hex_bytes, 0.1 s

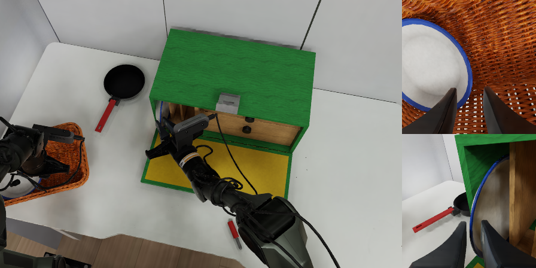R -105 861 435, -54 15 83, 84 16 52, 14. L -431 904 310, -26 97 0, 96 26 -9, 26. Camera 990, 0 91 42, 100 0 0

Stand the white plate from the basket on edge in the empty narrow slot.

8028067DA7E98097FCD9B7F980185B800800800BA2
